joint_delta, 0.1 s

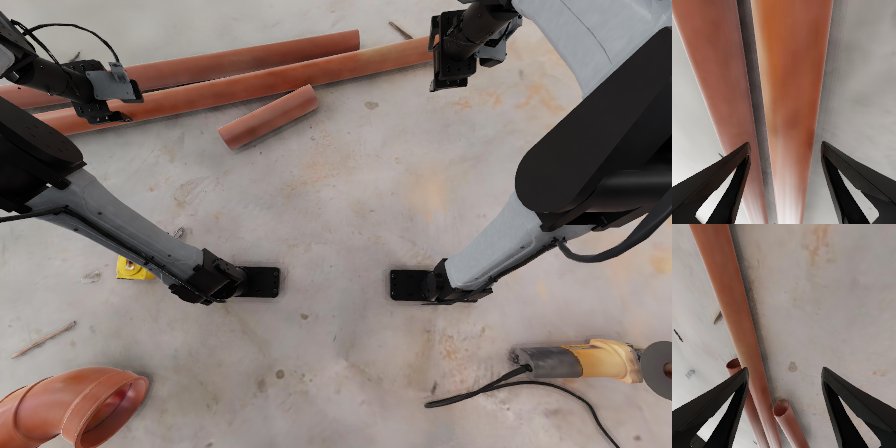R joints 2 115 99 -53 -3 84, 471 -209 135, 36 6 -93, -92 -14 -37, 77. L joints 40 133 111 -48 10 115, 431 547 64, 38 8 -92, -90 -21 -38, 75. Camera 56 -5 549, 16 1 -99, 2 -100 -1

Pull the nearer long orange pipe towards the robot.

R500500500500500500499 L495515482523494489500
